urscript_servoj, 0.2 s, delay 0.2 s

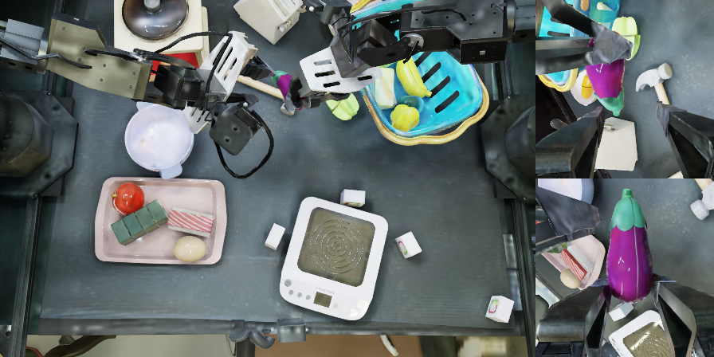R joints -8 -3 23 12 36 52, 20 -24 167, -6 56 -83, 39 -75 -54, 27. L joints -3 -8 31 40 27 18, 47 33 175, 25 -67 -70, -51 52 -69, 44. Camera -273 27 848, 25 -1 -97, 1 -100 1
servoj([-0.1397, -0.0578, 0.4033, 0.2123, 0.6315, 0.9034]) # right
rq_move(140) # right
servoj([-0.0535, -0.1369, 0.5484, 0.7040, 0.4735, 0.3213]) # left
rq_move(71) # left

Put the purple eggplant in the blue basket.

servoj([-0.2581, -0.1480, 0.4605, 0.2795, 0.8385, 0.7245]) # right
rq_move(170) # right
servoj([-0.1507, -0.1150, 0.4838, 0.5601, 0.6132, 0.2998]) # left
rq_move(47) # left
